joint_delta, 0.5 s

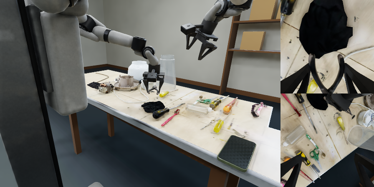R joints -49 57 -37 -84 -11 -59 -71, 475 -209 272, 6 42 -91, 37 84 41, 89. L joints -47 19 -72 -94 -39 10 -77, 397 -52 77, -1 0 -100, -55 84 0, 55. Camera -205 -538 337, 68 65 -34, 69 -72 0

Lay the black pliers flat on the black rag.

R500500500500500500500501 L493500461460487485502487
